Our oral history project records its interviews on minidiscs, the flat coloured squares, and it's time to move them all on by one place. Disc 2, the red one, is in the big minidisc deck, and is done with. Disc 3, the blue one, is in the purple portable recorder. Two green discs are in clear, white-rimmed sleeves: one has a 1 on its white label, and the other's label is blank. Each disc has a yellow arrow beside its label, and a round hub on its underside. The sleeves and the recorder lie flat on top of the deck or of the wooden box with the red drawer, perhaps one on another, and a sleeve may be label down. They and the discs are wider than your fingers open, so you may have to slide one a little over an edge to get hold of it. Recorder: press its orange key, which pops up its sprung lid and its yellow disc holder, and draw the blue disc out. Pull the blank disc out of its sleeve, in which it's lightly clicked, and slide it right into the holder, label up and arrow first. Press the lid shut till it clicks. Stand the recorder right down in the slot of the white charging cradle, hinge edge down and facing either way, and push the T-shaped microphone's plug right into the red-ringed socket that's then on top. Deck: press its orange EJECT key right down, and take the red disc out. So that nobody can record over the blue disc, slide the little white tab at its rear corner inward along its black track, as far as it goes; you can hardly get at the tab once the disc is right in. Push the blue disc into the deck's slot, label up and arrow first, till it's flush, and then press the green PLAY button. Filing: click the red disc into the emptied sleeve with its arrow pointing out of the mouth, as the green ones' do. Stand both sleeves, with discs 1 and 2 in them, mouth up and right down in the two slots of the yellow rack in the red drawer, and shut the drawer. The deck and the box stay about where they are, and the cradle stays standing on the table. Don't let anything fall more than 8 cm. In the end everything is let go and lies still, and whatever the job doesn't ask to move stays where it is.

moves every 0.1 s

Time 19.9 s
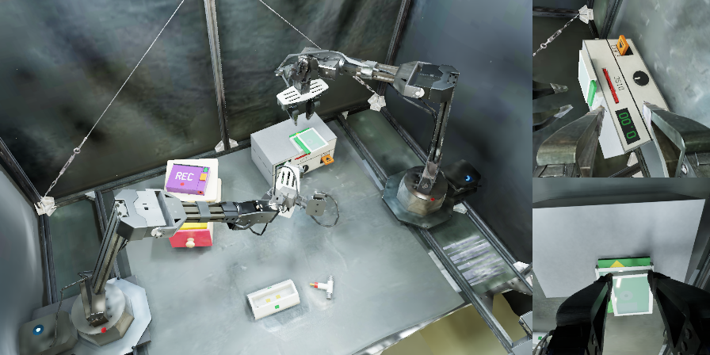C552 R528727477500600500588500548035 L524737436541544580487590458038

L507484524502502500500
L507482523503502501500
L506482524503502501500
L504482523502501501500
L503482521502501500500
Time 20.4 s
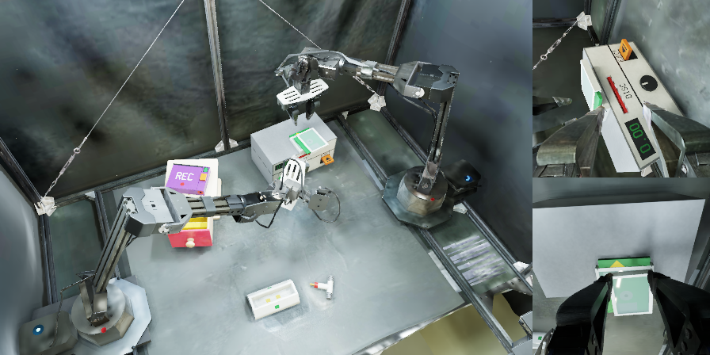C552 R528727477500600500588500548035 L527738441542546578478589460038

L503482519
L503482518502500498500
L502482518502501499500
L502482518502501499500
L500481516
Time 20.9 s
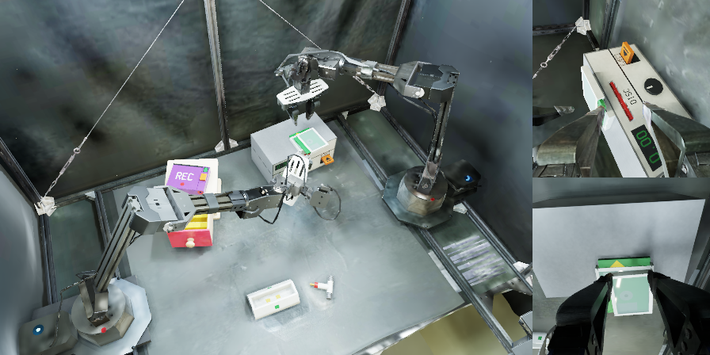C552 R528727477500600500588500548035 L529738444543547577473588462038

L499480514502498497500
L498480512502498497500
L498481511502498497500
L498481511502498496500
L498480511502498496500
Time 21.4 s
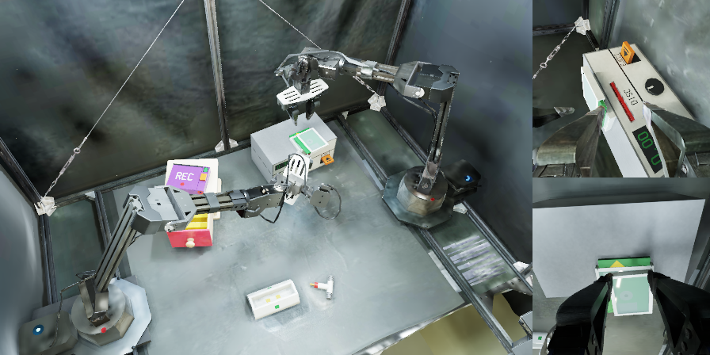C552 R528727477500600500588500548035 L530738445543547577473588462038

L498480511502499496500
L499480510502499496500
L497480511502498496500
L497480511501498496500
L497480511501498496500
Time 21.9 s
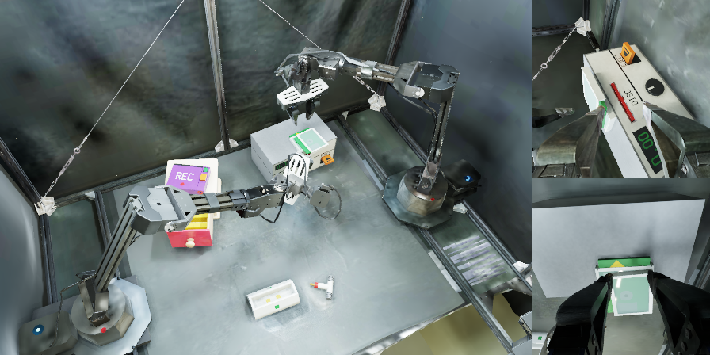C552 R528727477500600500588500548035 L530738445543547577472588462038

L497480510502498496500
L497479512502498496500
L497480511502498496500
L497480510502498496500
L497481510502498497500
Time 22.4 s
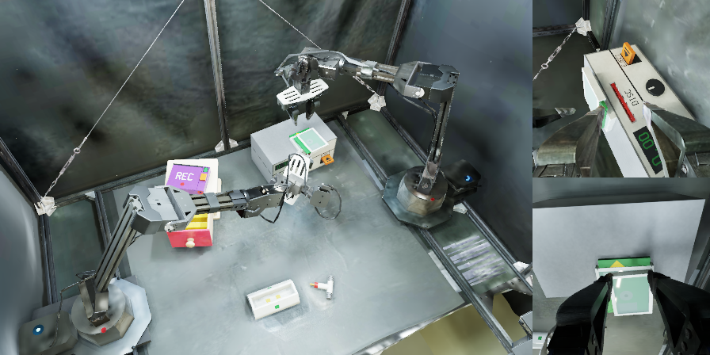C552 R528727477500600500588500548035 L530738445543547577472588462038

L497480511502498497500
L500500500500500500500
hold
L499496502
L500489502
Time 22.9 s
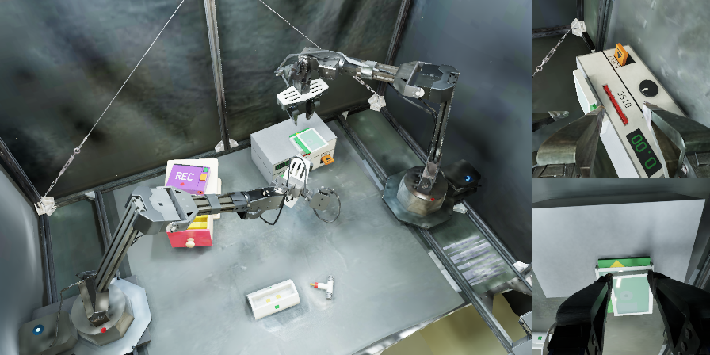C552 R528727477500600500588500548035 L530741445543548577470588462038

L499487503
L500491503
L500497501500500499500
L501499500
L500496501
